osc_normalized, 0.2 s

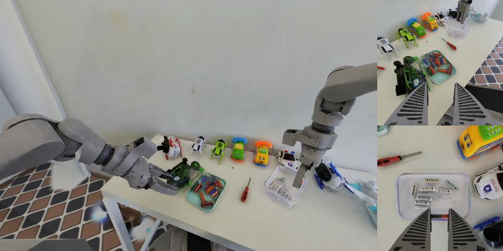R 196 -405 75, 0 0 -100, 68 -73 0, 41. L 140 95 133, 24 -62 -74, -93 -36 0, 60. Base. Camera -240 25 566, 89 1 -46, 0 -100 -2

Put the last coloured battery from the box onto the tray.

[-0.002, 0.124, 0.206, -0.012, -0.007, 0.131, 0.42, 0.000, 0.000, 0.000, 0.000, 0.000, 0.000, -0.02, 0.000, 0.000, 0.000]
